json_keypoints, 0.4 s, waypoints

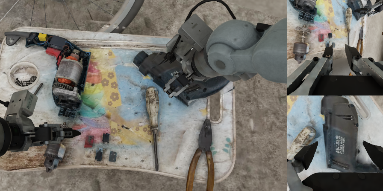R 534 -15 29, 23 27 -94, 73 -68 -1, 92. L 358 215 140, 24 -57 -78, -8 -82 57, 24. Camera 117 71 960, 37 0 -93, -1 -100 0
{"right": {"points": [506.8, -47.2, 141.6, 493.4, 23.1, 30.1, 575.4, -53.4, 28.4]}, "left": {"points": [328.6, 284.0, 233.6, 355.8, 197.3, 152.2, 359.3, 233.2, 127.0]}}

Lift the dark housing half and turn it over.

{"right": {"points": [511.0, -45.2, 121.0, 497.7, 24.1, 8.9, 580.0, -52.1, 8.2]}, "left": {"points": [328.5, 284.1, 233.5, 355.6, 197.2, 152.2, 359.1, 233.4, 126.8]}}
